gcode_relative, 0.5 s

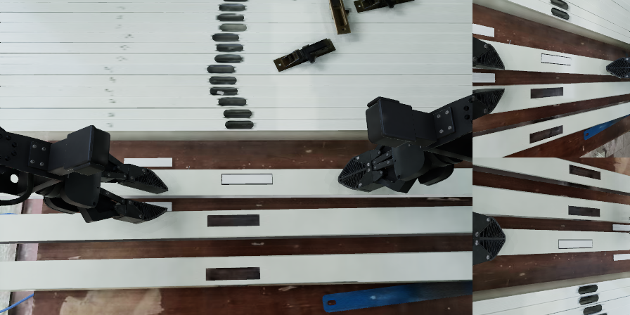R 398 -124 49, 0 50 -87, 100 -1 0, 0. L 365 155 47, -1 -69 -72, -100 1 0, 27. Camera 157 43 781, 35 0 -94, -1 -100 0

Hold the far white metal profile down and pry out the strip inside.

T2 G91 G1 X9.9 Y-37.8 Z26.1 A8.1 B14.0 C-1.0 S28.4
